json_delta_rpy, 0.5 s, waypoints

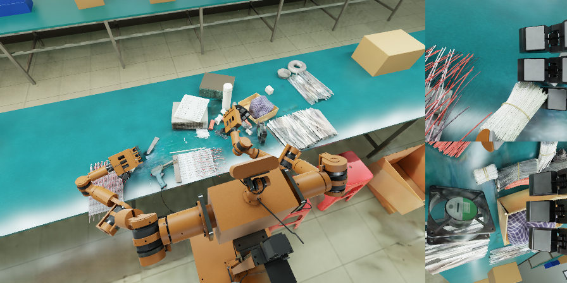R 602 -243 108, -25 -65 -72, -50 72 -49, 56, tips -135 -48 134, -158 -115 132, -134 -142 130, -111 -168 117. L 551 526 53, 38 39 -84, 87 -45 19, 43, tips -130 55 134, -160 128 118, -111 134 125, -84 156 114. Camera -209 223 1281, 53 -17 -83, -30 -95 1

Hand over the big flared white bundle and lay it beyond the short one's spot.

{"right": {"position": {"x": 0.4, "y": -0.5, "z": 0.2}, "rotation": {"roll": 0.1, "pitch": 0.2, "yaw": 0.1}, "thumb": {"thumb_x": -0.3, "thumb_y": -0.3, "thumb_z": -0.3}, "ring": {"ring_x": -0.6, "ring_y": -0.5, "ring_z": -0.1}}, "left": {"position": {"x": 0.0, "y": 0.0, "z": -6.0}, "rotation": {"roll": 0.0, "pitch": -0.3, "yaw": -0.2}, "thumb": {"thumb_x": 0.4, "thumb_y": -0.7, "thumb_z": 0.6}, "index": {"index_x": -0.1, "index_y": 0.2, "index_z": 0.7}, "middle": {"middle_x": -1.5, "middle_y": 1.5, "middle_z": 0.4}, "ring": {"ring_x": 1.0, "ring_y": -1.1, "ring_z": -0.1}}}
